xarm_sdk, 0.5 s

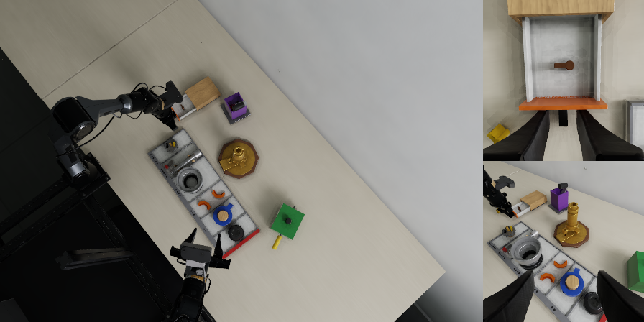R 211 -136 259, 64 52 -57, 63 -78 -1, 62. L 354 308 25, 24 -1 -97, -6 -100 0, 27. Camera 278 -204 1387, 12 16 -98, 79 -61 0
right.set_servo_cartesian([211.0, -135.5, 259.0, -179.5, -55.4, 38.7])
right.set_gripper_position(530)
left.set_servo_cartesian([354.1, 308.1, 24.9, -179.9, -13.7, -3.5])
left.set_gripper_position(233)

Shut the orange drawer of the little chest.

right.set_servo_cartesian([210.9, -135.5, 258.8, -179.4, -55.3, 38.6])
right.set_gripper_position(533)
left.set_servo_cartesian([354.2, 307.2, 24.2, -180.2, -14.0, -3.5])
left.set_gripper_position(68)
